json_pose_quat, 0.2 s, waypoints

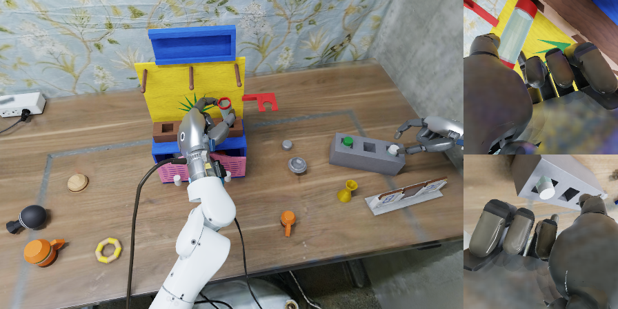R 506 -536 129, 16 54 -83, -91 41 10, 41, tips -56 -135 236, -55 -187 237, -22 -139 139, -2 -145 134, 13 -153 127. L 622 -65 253, 60 -74 -31, 78 63 0, 28, tips -52 151 217, -53 192 218, -21 150 135, -3 156 126, 14 163 110. Camera 108 26 793, 57 -12 -82, -20 -98 0
{"right": {"position": [0.506, -0.536, 0.129], "rotation": [0.219, -0.506, 0.810, 0.198], "gripper": 0.041, "thumb": [-0.056, -0.135, 0.236], "index": [-0.055, -0.187, 0.237], "middle": [-0.022, -0.139, 0.139], "ring": [-0.002, -0.145, 0.134], "little": [0.013, -0.153, 0.127]}, "left": {"position": [0.622, -0.065, 0.253], "rotation": [0.530, 0.349, 0.730, -0.254], "gripper": 0.028, "thumb": [-0.052, 0.151, 0.217], "index": [-0.053, 0.192, 0.218], "middle": [-0.021, 0.150, 0.135], "ring": [-0.003, 0.156, 0.126], "little": [0.014, 0.163, 0.110]}}

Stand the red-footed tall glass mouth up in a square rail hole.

{"right": {"position": [0.508, -0.552, 0.127], "rotation": [0.219, -0.513, 0.812, 0.173], "gripper": 0.044, "index": [-0.054, -0.186, 0.237]}, "left": {"rotation": [0.530, 0.349, 0.730, -0.253], "gripper": 0.000}}
